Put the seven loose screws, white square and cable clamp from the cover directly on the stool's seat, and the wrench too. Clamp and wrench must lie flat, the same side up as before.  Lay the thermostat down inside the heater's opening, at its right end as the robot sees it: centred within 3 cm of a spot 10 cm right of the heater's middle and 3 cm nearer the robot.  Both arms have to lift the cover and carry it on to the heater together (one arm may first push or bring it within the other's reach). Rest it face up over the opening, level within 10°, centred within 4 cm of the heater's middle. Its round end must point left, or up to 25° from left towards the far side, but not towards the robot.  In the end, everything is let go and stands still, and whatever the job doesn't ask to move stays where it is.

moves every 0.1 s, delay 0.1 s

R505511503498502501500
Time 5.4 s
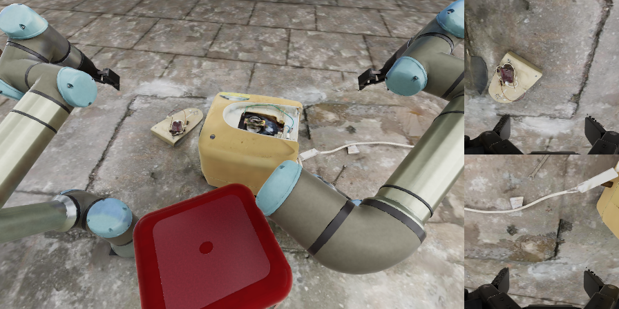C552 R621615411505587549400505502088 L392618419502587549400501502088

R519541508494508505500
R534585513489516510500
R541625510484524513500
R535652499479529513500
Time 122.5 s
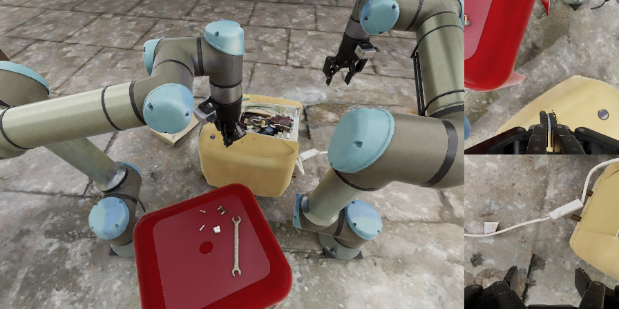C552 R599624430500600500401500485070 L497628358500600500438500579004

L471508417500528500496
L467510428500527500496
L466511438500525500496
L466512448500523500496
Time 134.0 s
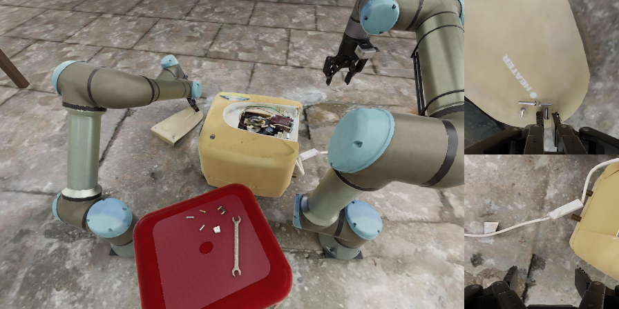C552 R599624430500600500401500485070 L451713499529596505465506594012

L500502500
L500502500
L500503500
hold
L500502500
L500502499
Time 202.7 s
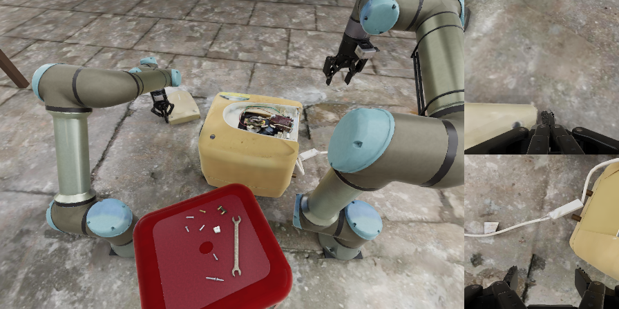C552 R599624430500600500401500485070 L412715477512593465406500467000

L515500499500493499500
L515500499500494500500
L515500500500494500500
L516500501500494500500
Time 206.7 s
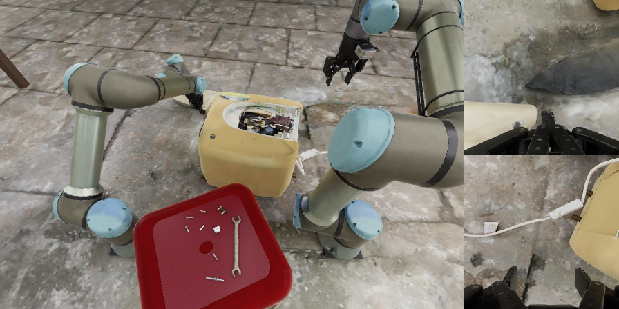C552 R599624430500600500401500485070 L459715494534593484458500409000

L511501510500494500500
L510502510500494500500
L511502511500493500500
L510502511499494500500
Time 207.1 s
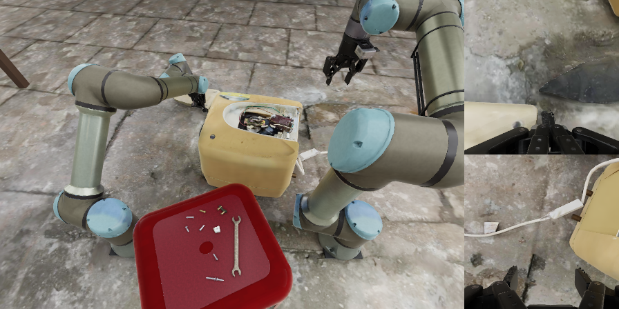C552 R599624430500600500401500485070 L463715498535593487465500406000

L510502511500494500500
L510502511500494500500
L509502510500493500500
L504500503500496500500
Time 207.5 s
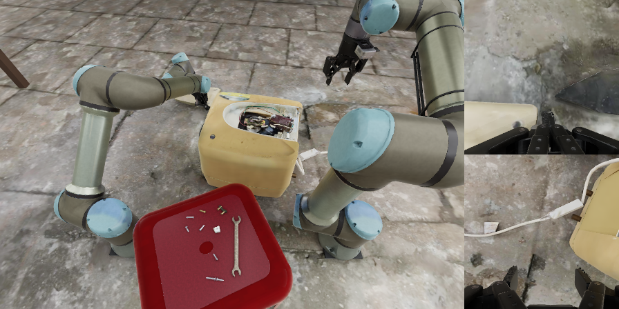C552 R599624430500600500401500485070 L467715502536593490473500404000

L500498496
L499488495
L500476498
L501469500500500500540
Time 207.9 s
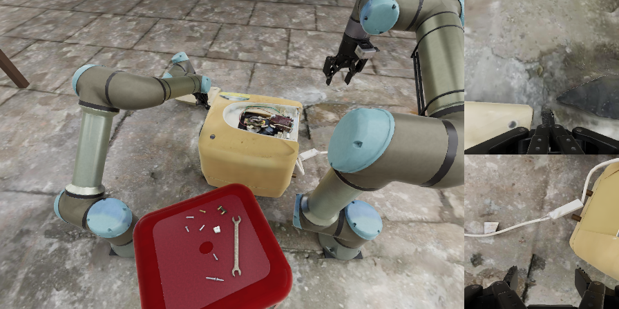C552 R599624430500600500401500485070 L467712502536593490475500403000

L501468500500500500540
L501473500500500500540
L500477500500500500540
L500486500500500500540
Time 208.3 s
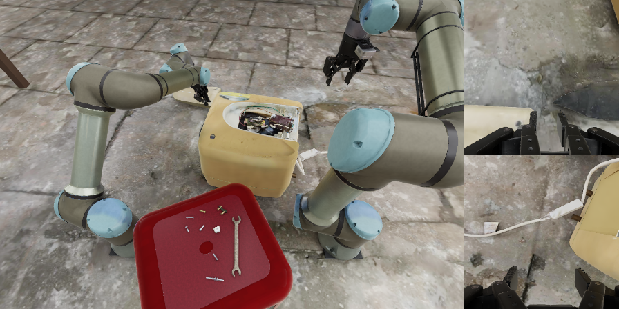C552 R599624430500600500401500485070 L467702502536593490475499403033

L500491500500500500540
L500496500500500500528
L500496500500500500516
L500497501
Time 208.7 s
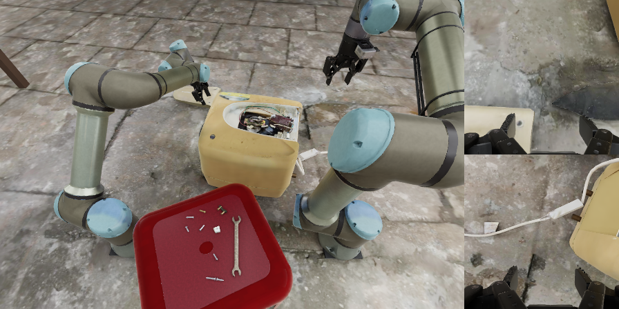C552 R599624430500600500401500485070 L467699502536593490475499403078

hold
hold
hold
hold
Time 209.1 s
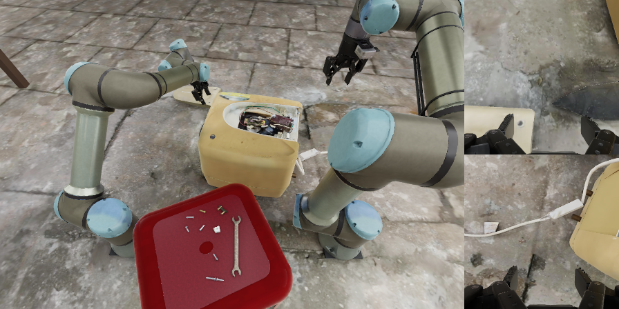C552 R599624430500600500401500485070 L467699502536593490475499403080

L497501505
L487503518502500502500
L472507536504500505500
L455511551505501507500
L442514560505501509500
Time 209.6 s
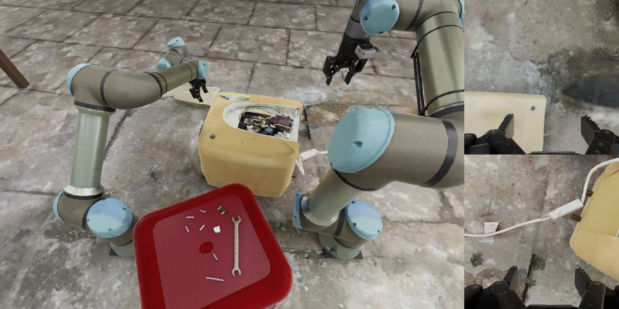C552 R599624430500600500401500485070 L461699510533594493475502403080

L431516563505501510500
L423517561505500511500
L419517555505501511500
L421516546504501511500
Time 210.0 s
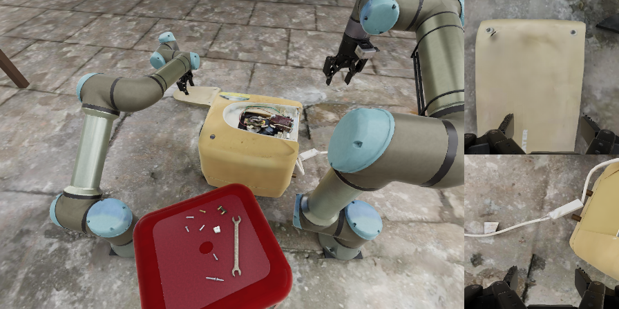C552 R599624430500600500401500485070 L436704533520598499473505404080

L429515535502501510500
L443512524501500508500
L463509514501500505500
L484506506
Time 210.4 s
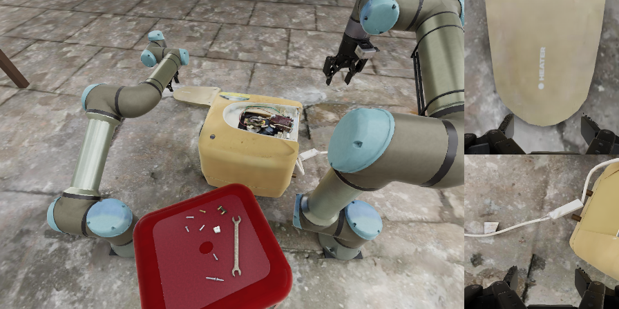C552 R599624430500600500401500485070 L412708545509600503472505404080

L496504501
L500502500
L500502500
hold
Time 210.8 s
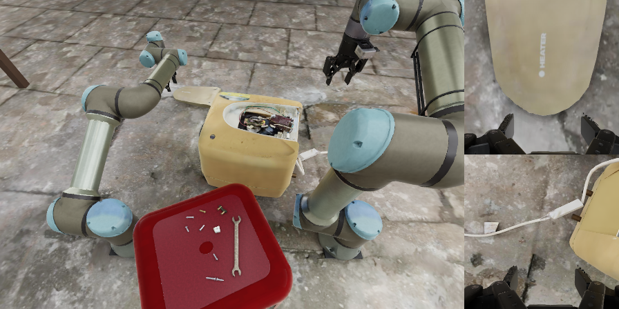C552 R599624430500600500401500485070 L410709546508600503472505404080

hold
L500502499
hold
hold
hold
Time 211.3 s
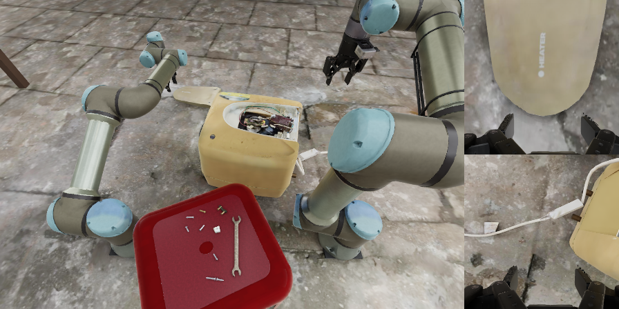C552 R599624430500600500401500485070 L410710546508600503472505404080

hold
L501505502500501499500
L502511504500503499500
L502510504
L500512502
L500513500
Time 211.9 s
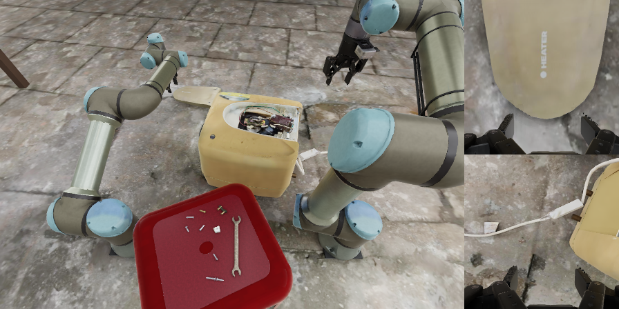C552 R599624430500600500401500485070 L410712547509600503469506405080

L500516500
L500517499
L501518499
L501516498
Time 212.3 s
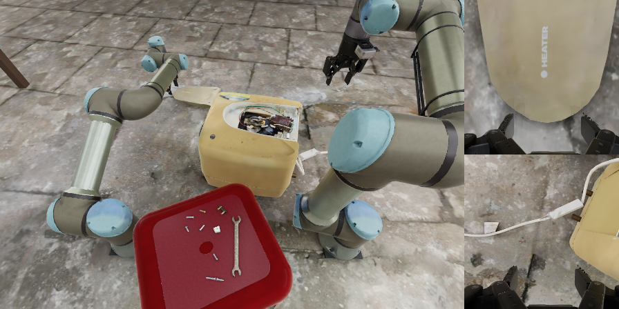C552 R599624430500600500401500485070 L410716547509600503469506405080

L506511497
L512507496
L514503496
L515499497
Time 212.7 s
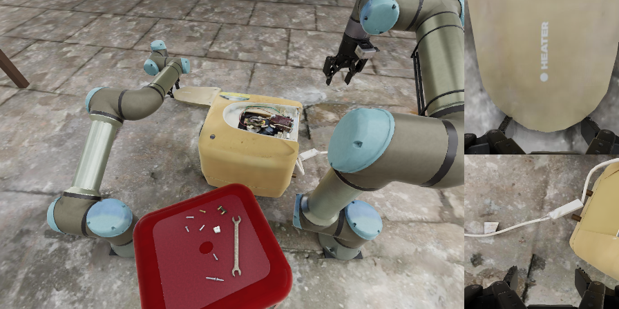C552 R599624430500600500401500485070 L413721546509600503469505405080

L515499497
L515499497
L515499497499501500500
L516498497
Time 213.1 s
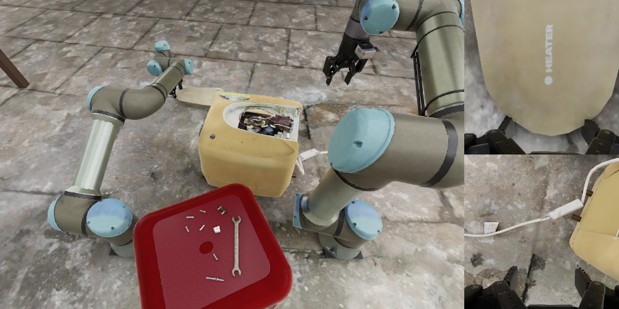C552 R599624430500600500401500485070 L418721545509600503469505405080

L515498497
L515502496
L515499497
L515498497500501499500
